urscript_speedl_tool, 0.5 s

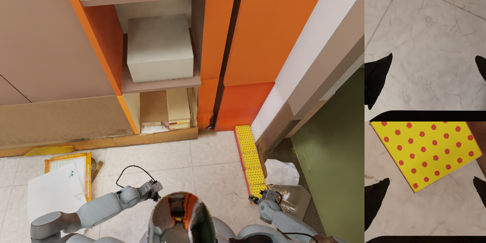R 441 1435 222, 15 94 30, 90 -1 -44, 92. L -147 1356 270, 46 85 27, 51 0 -86, 92. Camera 1541, -2 88 48, 100 2 0

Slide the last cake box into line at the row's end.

speedl(in_tool([0.059, -0.037, -0.123, 0.02, 0.57, -0.04]), a=5) # right
rq_move(0) # right
speedl(in_tool([0.000, 0.000, 0.000, 0.00, 0.00, 0.00]), a=5) # left
rq_move(0) # left
